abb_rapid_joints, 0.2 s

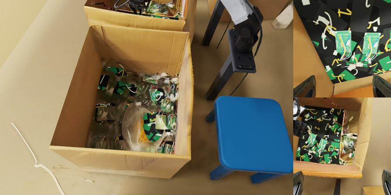R joints -13 77 98 -84 -7 -11, 275 -252 729, 46 2 -89, 0 -100 -2, 98. L joints -29 146 119 -64 0 -6, 419 -24 394, -1 1 -100, -39 -92 0, 71. Camera 335 753 1014, 3 -45 -89, -100 -8 0
T_ROB_R: MoveAbsJ [-13.0,77.1,98.0,-84.1,-6.9,-11.2], vmax, fine, tool0;
T_ROB_R: g_MoveTo 98.2;
T_ROB_L: MoveAbsJ [-29.5,145.5,119.1,-64.3,-0.1,-6.1], vmax, fine, tool0;
T_ROB_L: g_MoveTo 71.2;

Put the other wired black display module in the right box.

T_ROB_L: MoveAbsJ [-29.2,144.8,118.8,-64.8,-0.3,-5.8], vmax, fine, tool0;
T_ROB_L: g_MoveTo 71.5;
